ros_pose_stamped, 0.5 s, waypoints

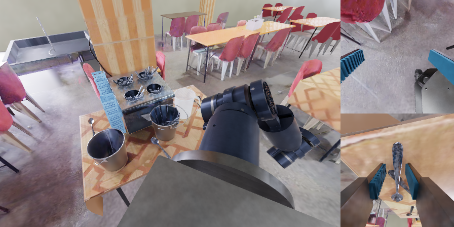R 14 -866 19, 24 -29 -93, 76 65 -1, 29. L 334 420 35, 53 0 -85, 0 -100 0, 92. Base. Head -67 42. Camera 104 -71 765, 31 -67 -67, -91 -41 -1
right_pose: {position: {x: 0.0138, y: -0.8665, z: 0.0191}, orientation: {x: 0.409, y: 0.893, z: -0.082, w: 0.170}}
right_gripper: {position: 0.0288}
left_pose: {position: {x: 0.3343, y: 0.4204, z: 0.0351}, orientation: {x: -0.961, y: 0.000, z: -0.275, w: 0.001}}
left_gripper: {position: 0.0918}
base: {forward: 0.0000, left: 0.0000, turn_left: 0.000}
head: {pan: -1.161, tilt: 0.732}

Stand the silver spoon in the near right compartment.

right_pose: {position: {x: 0.0173, y: -0.8652, z: 0.0158}, orientation: {x: 0.410, y: 0.893, z: -0.081, w: 0.170}}
right_gripper: {position: 0.0277}
left_pose: {position: {x: 0.3345, y: 0.4203, z: 0.0351}, orientation: {x: -0.961, y: 0.001, z: -0.275, w: 0.001}}
left_gripper: {position: 0.0916}
head: {pan: -1.159, tilt: 0.732}
